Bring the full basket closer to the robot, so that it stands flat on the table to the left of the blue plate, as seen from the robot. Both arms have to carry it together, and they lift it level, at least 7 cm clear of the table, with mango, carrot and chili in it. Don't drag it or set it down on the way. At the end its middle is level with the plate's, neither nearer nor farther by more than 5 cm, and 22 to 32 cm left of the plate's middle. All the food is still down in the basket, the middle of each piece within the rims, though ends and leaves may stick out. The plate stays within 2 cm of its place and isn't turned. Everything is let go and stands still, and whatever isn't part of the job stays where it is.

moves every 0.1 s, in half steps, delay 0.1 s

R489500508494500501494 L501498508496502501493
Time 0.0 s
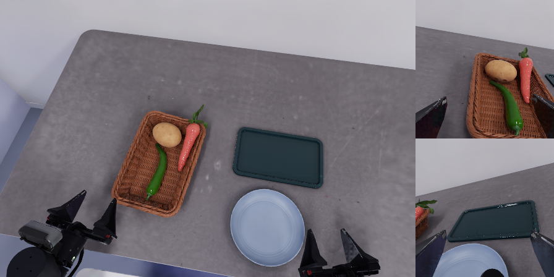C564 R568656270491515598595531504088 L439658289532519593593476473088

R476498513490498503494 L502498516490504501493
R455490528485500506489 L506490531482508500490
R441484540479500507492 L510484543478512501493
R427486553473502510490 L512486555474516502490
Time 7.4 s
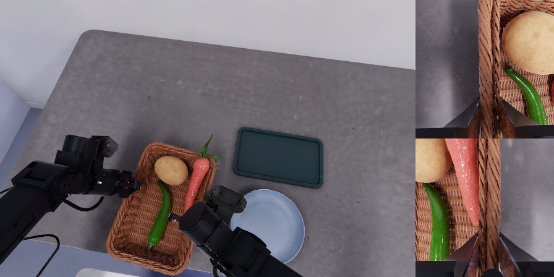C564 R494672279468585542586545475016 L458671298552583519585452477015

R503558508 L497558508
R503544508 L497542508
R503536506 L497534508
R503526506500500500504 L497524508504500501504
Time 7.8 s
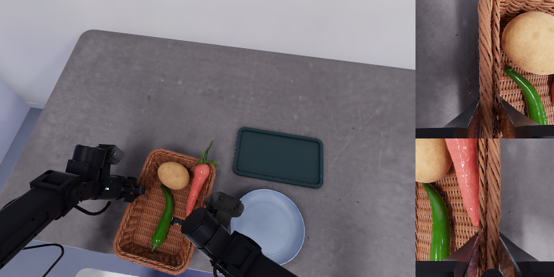C564 R494682280468585543586545475016 L458681298552583520585452476015

R503522504 L497520506
R503514504498500500506 L497512505502500502506
R502510502 L496510503
R502506500498500500514 L496506503502502502514
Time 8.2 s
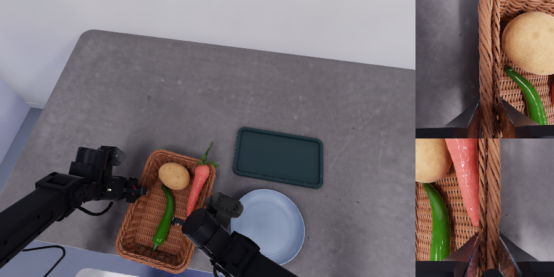C564 R494684280469584544586545475016 L458684299552583520585452476015

R502506500 L496504503
R502506500498500500506 L498502498500502500506
R502504498 L499502496
R502504498 L499502496
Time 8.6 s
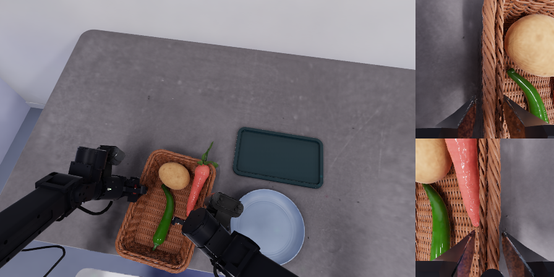C564 R495684280469584544586545475028 L457684300551583522585453477027

R500504498 L501502496
L501502496
L501502496
hold
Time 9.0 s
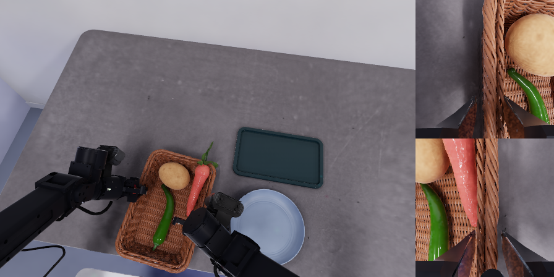C564 R495685280469585543586544475027 L457684300552583521585453476027

hold
hold
R502496500500500500517 L498496500500500500517
R506490499500500500517 L496492501500500500517
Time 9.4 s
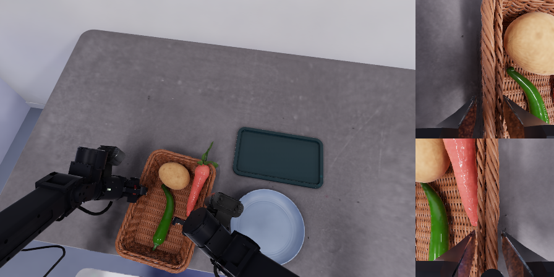C564 R495685280469585543586545475031 L457684299552583521585453476030

R516470496500500500514 L484470504500500500514
R525450492500500500506 L477450509502500500505
R537430489500500500511 L465428511502500500511
R542418486500498498509 L461420507500502500509
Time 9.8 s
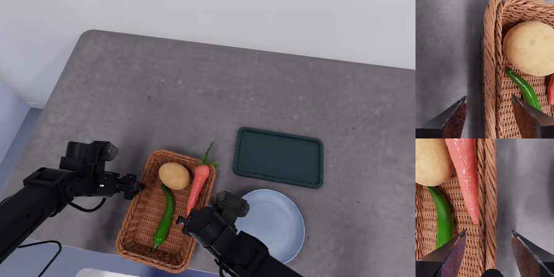C564 R498679280468584543585545474049 L454677301552583522585453476048

R539424487500498498519 L464426505498502500519
R535440487499498496515 L470440500498502500515
R521470489497498496508 L483468496498502500508
R509486495 L495488495
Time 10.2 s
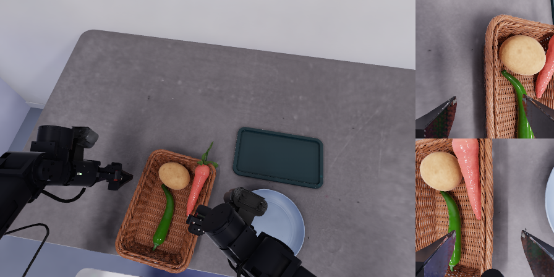C564 R505665278469584543586545474069 L447664303551583522585454476068

R502496498 L501498496
R500496500
R498494500
R500494500
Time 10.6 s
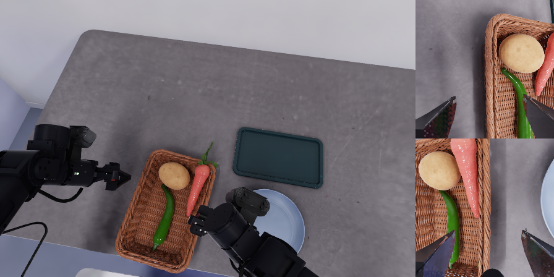C564 R505665277469585543586544474069 L447664302552583521585453476068

R500496500
hold
hold
hold
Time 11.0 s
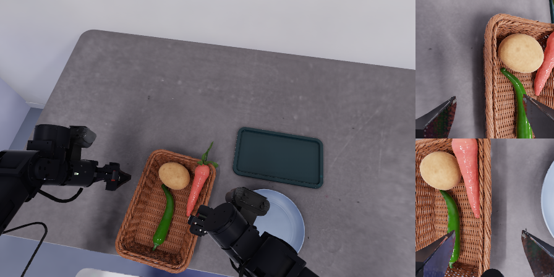C564 R505665277469585543586544475069 L447664302552583521585453475068

hold
hold
hold
hold
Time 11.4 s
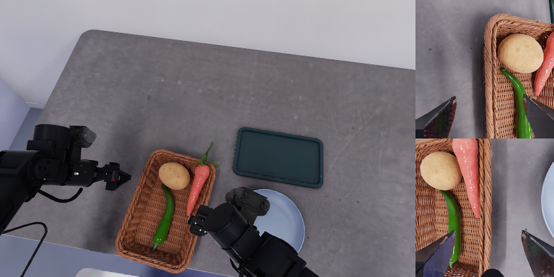C564 R505665277469585543586544475069 L447664302552583521585453475068

hold
hold
hold
hold
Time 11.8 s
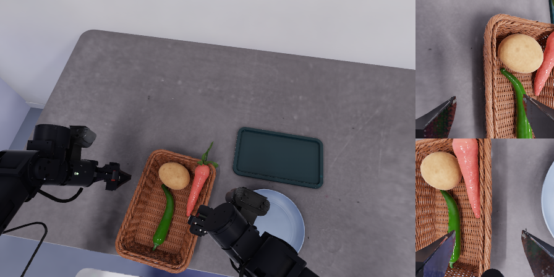C564 R505665277469585543586544475069 L447664302552583521585453475068

hold
hold
hold
hold
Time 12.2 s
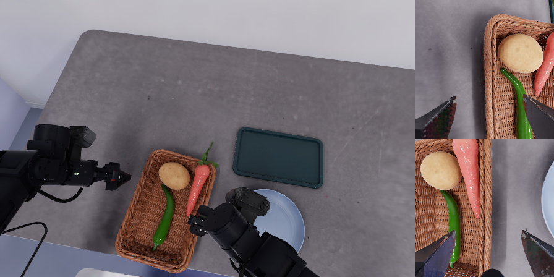C564 R505665277469585543586544475069 L447664302552583521585453475068

done
